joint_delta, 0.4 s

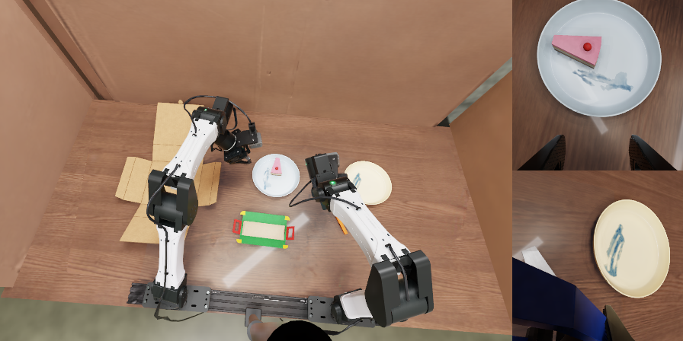R joints 20 93 65 -41 35 7, 376 -224 159, 51 -46 -72, -5 -86 51, 7. L joints -10 130 119 -71 33 65, 448 76 155, 2 -57 -82, -98 -17 10, 40. Camera 17 28 932, 44 2 -90, 8 -100 2

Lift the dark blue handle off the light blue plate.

R354506564359317522493 L496498453543482257500
